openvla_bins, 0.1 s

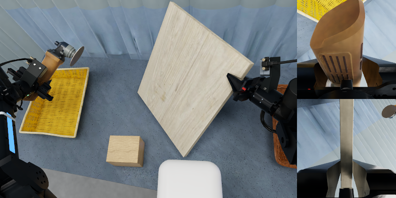R 235 -62 598, -53 -57 63, -82 15 -56, 17. L -389 -78 793, 17 -41 90, -80 -59 -11, 47. Camera 881, -17 -43 -88

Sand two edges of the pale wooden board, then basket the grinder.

132 135 129 118 128 134 0 124 139 148 117 138 119 4
